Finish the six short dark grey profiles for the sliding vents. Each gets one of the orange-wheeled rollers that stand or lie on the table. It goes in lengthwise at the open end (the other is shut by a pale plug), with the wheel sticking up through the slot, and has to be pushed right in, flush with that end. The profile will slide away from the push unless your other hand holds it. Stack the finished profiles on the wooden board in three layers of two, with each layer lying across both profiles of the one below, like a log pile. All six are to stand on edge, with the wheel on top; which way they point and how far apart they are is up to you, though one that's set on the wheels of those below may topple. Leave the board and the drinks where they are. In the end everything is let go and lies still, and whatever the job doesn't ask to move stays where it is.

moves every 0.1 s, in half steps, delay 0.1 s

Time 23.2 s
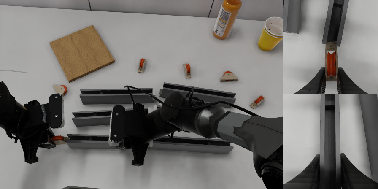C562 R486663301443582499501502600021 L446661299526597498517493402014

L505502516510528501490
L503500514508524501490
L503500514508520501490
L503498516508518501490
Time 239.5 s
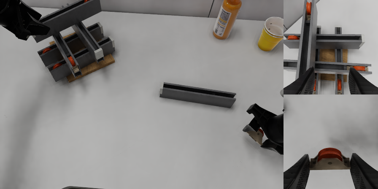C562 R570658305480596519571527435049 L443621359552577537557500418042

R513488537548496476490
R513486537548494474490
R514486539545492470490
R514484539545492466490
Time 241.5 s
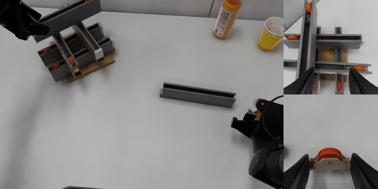C562 R577663319527562574594499467049 L443621359552577537557500418042

R497506506
R497506506
R497508506
R497504506
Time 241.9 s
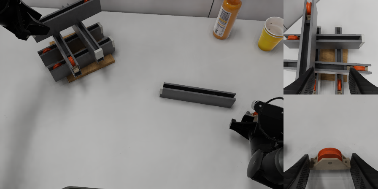C562 R577666319527561574594499467049 L443621359552577537557500418042

R497498506
R497494506
R497494506
R497494506
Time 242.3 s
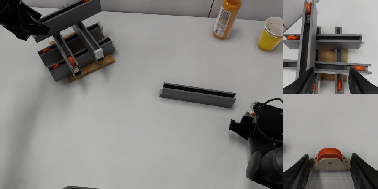C562 R577667319527561574594499467049 L443621359552577537557500418042

R496494504
R496496504
R498496504
R498496504
R498496504
R498496504
R498496504
R498496502
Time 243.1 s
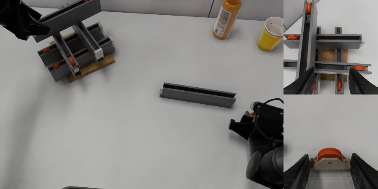C562 R576666320526561575595499468049 L443621359552577537557500418042

R498496502
R498496502
R498496502
R498496502
R498496502
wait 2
R500500502
R500502502
R500506502
R500512500
R500516498
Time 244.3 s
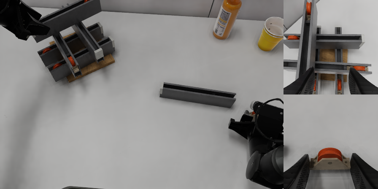C562 R576666320526560576595500468049 L443621359552577537557500418042

R500516498
R500516500
R500516500
R500514500
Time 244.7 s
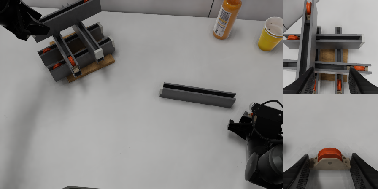C562 R576668320526560576595500468049 L443621359552577537557500418042

R500512500
R500512498
R500512496
R500512496
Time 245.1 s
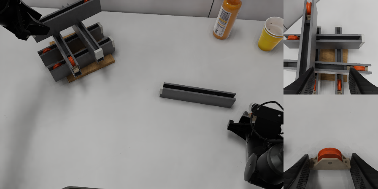C562 R576668321526558577595500468049 L443621359552577537557500418042

R500512496
R500512496
R500512496
R500512496
R500512496
R500500500500500500490
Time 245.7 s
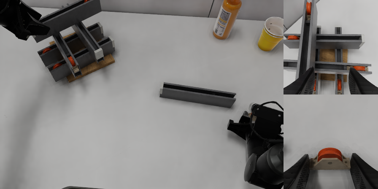C562 R576668321526558577595500467049 L443621359552577537557500418042

hold
hold
hold
R500502500500500500520 L518506494500504500500
R500502500500500500520 L535512491500508502500
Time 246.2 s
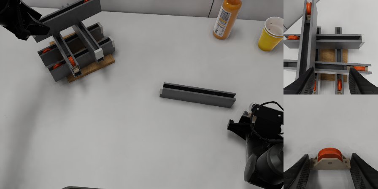C562 R576668321526558577595500467050 L443621359552577537557500418042

R500500500500500500518 L559520485498514502500
L577528481498518502500
R500496502 L581532481500518502500
R500486502 L582534479500518502500
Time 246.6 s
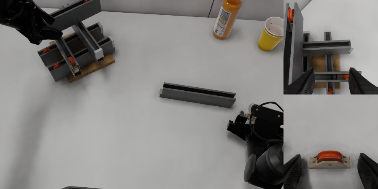C562 R576669320526559577595500468068 L452623356555577532551500414042

R500474502 L583534481500520502500
R500464502 L585532480500520500500
R502468502 L559524487500514500500
R502456500 L559524487500512500500
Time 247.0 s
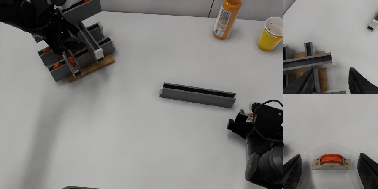C562 R576667321525559577595500468068 L465628353557578525540500408042

R502440500 L567526486500514500500
R504426500 L583528482500518500500
R502444500 L563520486500514500500
R502454502498496498500 L563516488502514500500
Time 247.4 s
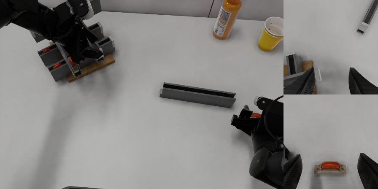C562 R576659320526559577595500468068 L475633350559579519532499405042

R503458506494492499500 L567518490504514500500
R501454506492490497500 L581522487504516500500
R505464506496494498500 L561518488502512500500
R506476503492490497500 L563516488502514500500
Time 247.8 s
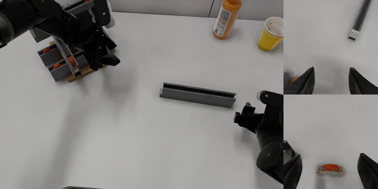C562 R575653320523562575596497473068 L486636347560579513524499403042

R507484505490484495500 L569518490502514500500
R507486505485478493500 L581522487502518500500
R503486508491484495500 L561518488502514500500
R503484508491482495500 L561518486502514500500
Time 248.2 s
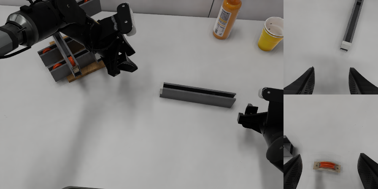C562 R576653319518568571598494481068 L497640344561579508515498401042

R505484508491480493500 L565520486502514500500
R505484508487476493500 L579524483502518500500
R503484508491482495500 L561518484500514502500
R503484506491480495500 L561518484500514502500
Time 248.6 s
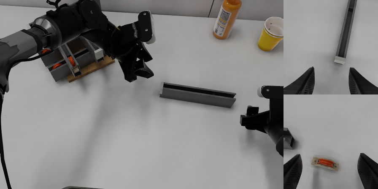C562 R576653319512573567599489494068 L508643342562579503506499400042

R507484505491480495500 L565520482500516502500
R507484505489476493500 L578524477498518502500
R505484508493482495500 L558520479498514502500
R503484508493482495500 L558520477498514502500
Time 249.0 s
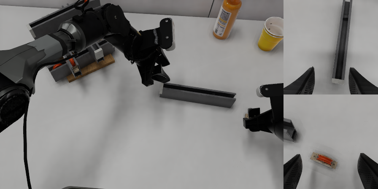C562 R576654319506578562599486507068 L518647341561579498498500400042

R505482508491480495500 L564520478498516502500
R505482508489476493500 L574522477498518500500
R505484506491484495500 L554518479496514502500
R504486504487480493500 L544516480496512502500
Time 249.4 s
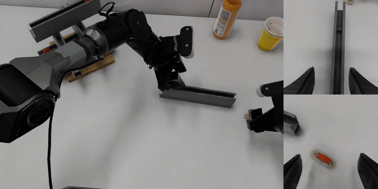C562 R577653319500581558597485520068 L529651338561579493489500401042

R508488503485474491500 L541514484498510502500
R508488503489478493500 L531508487500508500500
R506492501487472493462 L519504488
R506494501485466493462 L507500491
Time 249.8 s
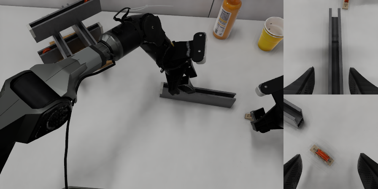C562 R577652319496586551592483535062 L535653336560579489484499401042

R506494503483458493476 L504498496
R506494501481456494495 L502498496
R504494502482456496500 L502498496
R504492500482456496500 L502498496
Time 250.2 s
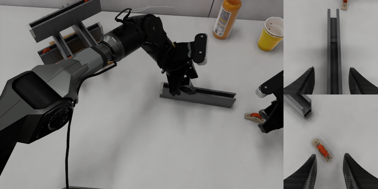C562 R578653319489591541582485556031 L535653336560579489483499401042

R506492499482454496500 L502498496
R506494497482452496500 L502498496
R508494497482452498500 L502498496
R508494497482452498500 L502498496
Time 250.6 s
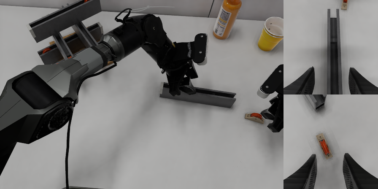C562 R578652319482595527565491576031 L535653336560579489483499401042

R506494495482452500500 L502498496
R506494495484452499500
R506504495488462499500
R506512497492474501500
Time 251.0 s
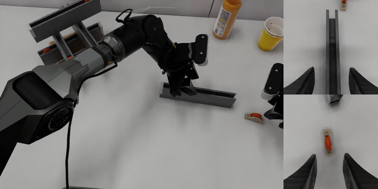C562 R579653318478597512543499591031 L535653336560579488483499401042

R504516500494482501500
R504510500496488500500
R504506502498494500500
R504506502
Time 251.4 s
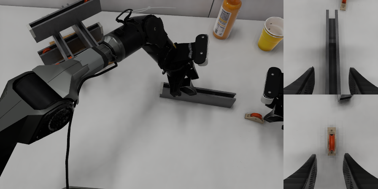C562 R580656318477597505533503594031 L535653335560579488483499401042

R502508504
R502510504
R503506506
R502502504
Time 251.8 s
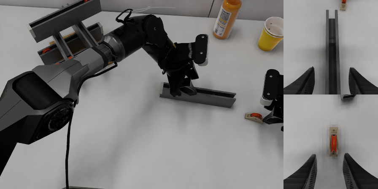C562 R580658317476597503532504595031 L535653335560579488483499401042

hold
hold
hold
hold
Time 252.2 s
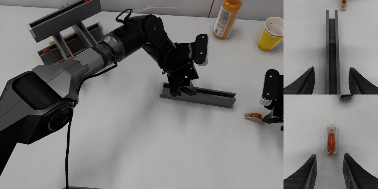C562 R580658318477597504532503595031 L535653335560579488483499401042

R500506502 L498508500
R502514502 L496516498
R500528502502504502500 L496530498500498500500
R500536504 L498536502
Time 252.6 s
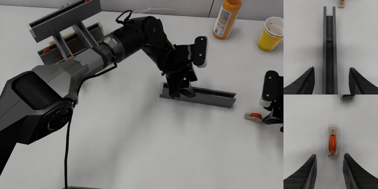C562 R580660318477597504532503595031 L534655334558580487483497402042

R500530504 L503528506
R500524504 L507524507
R502518504 L507524507
R500518500 L505524508
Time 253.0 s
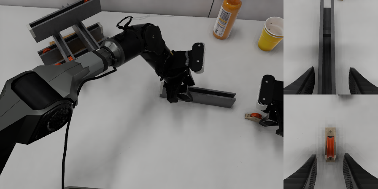C562 R580665318477597506533502594031 L534659334558580488483497401042

R500516500 L505526506
R500514500 L505526506
R500512502 L503526506
R500512502 L503526506
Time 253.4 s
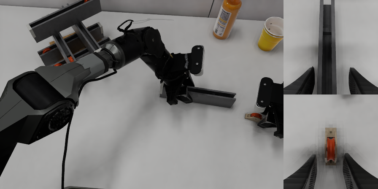C562 R580667318477597506533502594031 L534662334558580488483497401042

R500510502 L503524506
R500506500 L503518506
L503514508
L503510508
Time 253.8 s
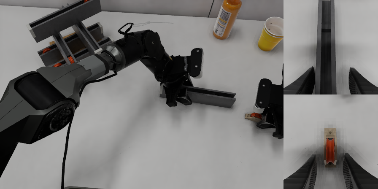C562 R580669318477597506533502594031 L534664334559580488483497402042

L503510508
L505508508
L505508508
L503506508
L503502508
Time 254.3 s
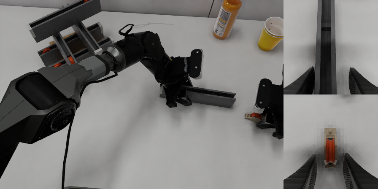C562 R580669318476597506533502594031 L534665333558580487483497401042

L503500508
L503502508
L503502508
L503500506
L503500506
L501502506
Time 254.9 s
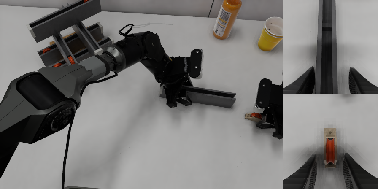C562 R580669318476597506533502594031 L534665334559580488483497401042

L501502506
L501500506
L502500504
L502500504
L502500504
L502500504
L502500504
L502500504
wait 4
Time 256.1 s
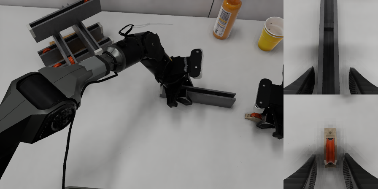C562 R580669318476597506533502594031 L534665334559580488484498401042

R500500500500502500469 L500500500500500500460
R500500500500502500469 L500500500500500500460
R500500500500502500484 L500500500500500500473
R500500500500502500488 L498502500500500500480
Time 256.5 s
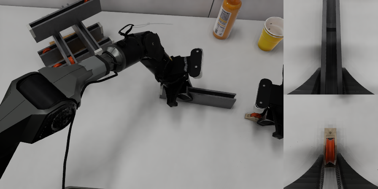C562 R580669318476597506533502594013 L534665334559580489484498401021

R500500500500502500488 L498502500500500500480
R500500500500500500488 L500502500500500500480
L500502500
L498500500
R496486502498502500490 L498500500
R495472507498504500490 L498502500
R486464519494510501490
R483458530492512501490
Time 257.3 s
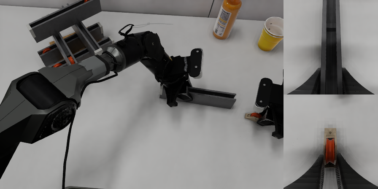C562 R580668318476597505536504593013 L534665334559580489484498401021

R479460534492514501490
R478468528492512501490
R482480520492508501490
R485486513494506501490
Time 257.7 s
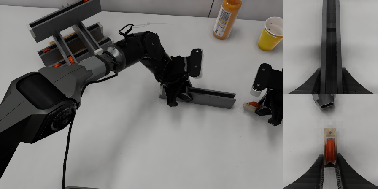C562 R577663324476597504544507589013 L534665334559580488484498401021

R487488513494504501490
R487486513494504501490
R487486515494504499490
R487486515496504498490
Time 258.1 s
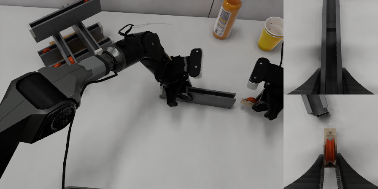C562 R575661326475597503548510587013 L534665334560579489484498401021

R489488511
R493490507
R496494504
R496494502
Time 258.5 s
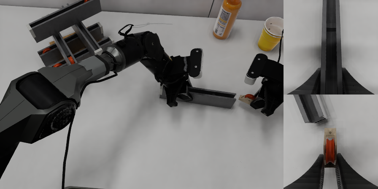C562 R574660327475597502550511586013 L534665334560579489484498401021

R496494502
R496494502
R498494502
R498494502
R496494502
R496494502
R498494502
R498494502
R498494502
R498494502
R498494502
R496494502
R496496500
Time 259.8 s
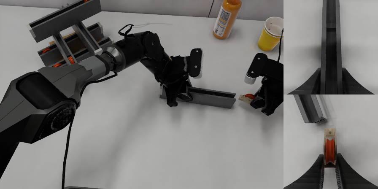C562 R574660327476597502550511586013 L534665334560579489484498401021

hold
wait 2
R496498500500494500490
R494498501502486500490
R492500501504480500490
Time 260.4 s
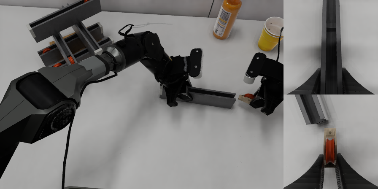C562 R574660327476597501548511587013 L534665334560579489484498401021

R492500501506476499490
R492500501506476499490
R490502501506476499490
R488502501506472499490
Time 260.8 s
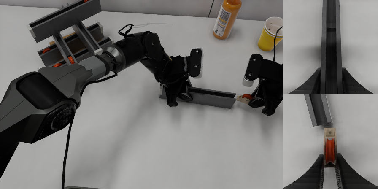C562 R573660327476597501538509592013 L534665334560579489484498401021

R484500501508466499490
R486502501508466499490
R488500503508470499490
R491500507506482499490
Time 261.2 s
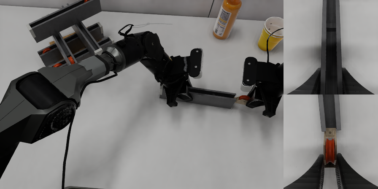C562 R571660327476597500523506597013 L534665334560579489483498401021

R491502513504490502490
R495502510
R497502508
R496504502
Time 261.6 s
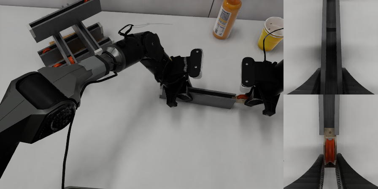C562 R570660328476597500518504598013 L534665334560579489483498401021

R496506502
R494510503
R494516503
R494514503
R490514503
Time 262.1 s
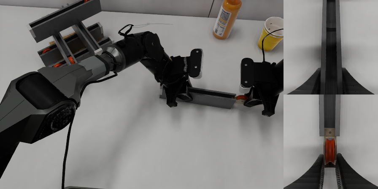C562 R570661328476597499517505598013 L534665334560579489483498401021

R486514503
R482512504
R480508504
R482506504
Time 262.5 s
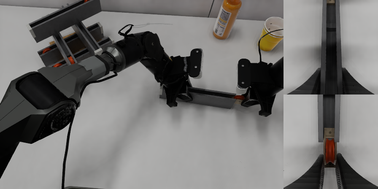C562 R568662329476597500516504599013 L534665334560579489483498401021

R482506504
R480506504
R484506503
R486504503
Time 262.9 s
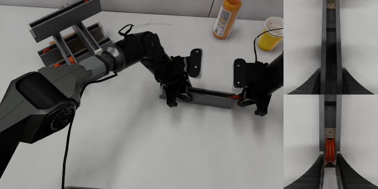C562 R566662329476597500515504599013 L534665334560580489483498401021

R488504503
R490504505
R492504505
R494504505
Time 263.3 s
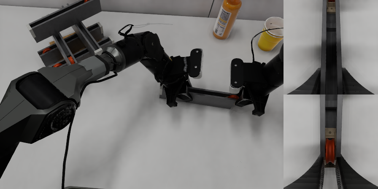C562 R564662329476597500516504599013 L534665334560580489483498401021

R496504504
R496504504
R496504502
R496504502
R496504502
R496504502
R496504502
R496504500
R496504500
R496504500
R498504498
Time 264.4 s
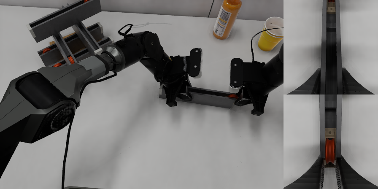C562 R564662329476597500516504599013 L534665335560580489484498401021

R498504498
R498504498
R498504498
R498504498
R498502498
R498502498
hold
R498504498
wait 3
R498502498498500500515
R498502498498500500515
R498502498498500500512
R502496500
R506492501
